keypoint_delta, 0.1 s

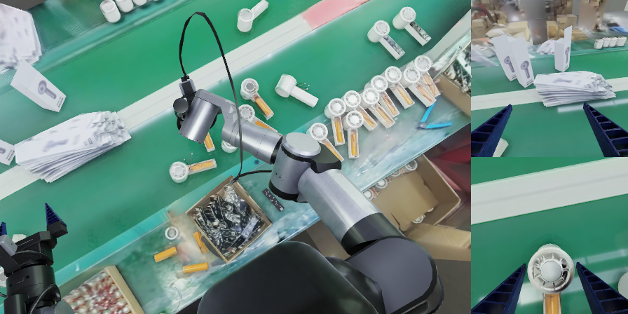R -123 968 410, -18 88 44, 93 0 37, 73. L -513 783 67, -44 28 85, 90 6 44, 103. Camera 1023, 0 96 27, 100 0 0

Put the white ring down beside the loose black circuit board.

R501502500496500497506500501 L500500500500500500500500500
